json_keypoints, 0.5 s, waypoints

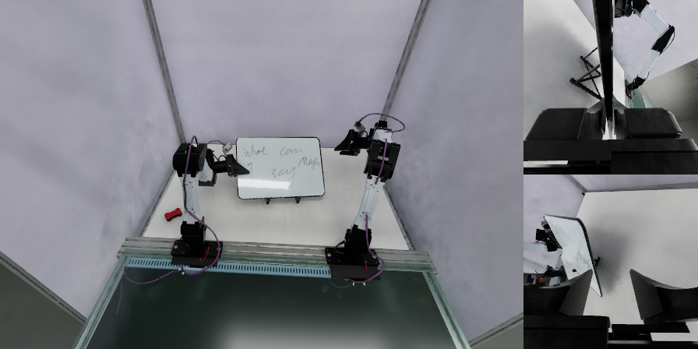R 490 -316 177, 47 81 -35, 49 -56 -66, 71. L 342 136 142, 22 -98 2, -60 -12 79, 7. Camera -538 17 894, 75 4 -66, 6 -100 0
{"right": {"points": [433.5, -413.9, 218.9, 467.1, -290.6, 207.6, 512.0, -342.0, 147.3]}, "left": {"points": [315.5, 253.3, 139.1, 333.7, 134.6, 152.1, 349.8, 137.8, 131.1]}}

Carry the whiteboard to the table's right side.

{"right": {"points": [445.4, -415.5, 202.1, 471.9, -290.1, 200.9, 518.4, -333.0, 136.7]}, "left": {"points": [322.9, 241.2, 125.2, 339.5, 122.3, 134.7, 350.4, 124.2, 118.0]}}
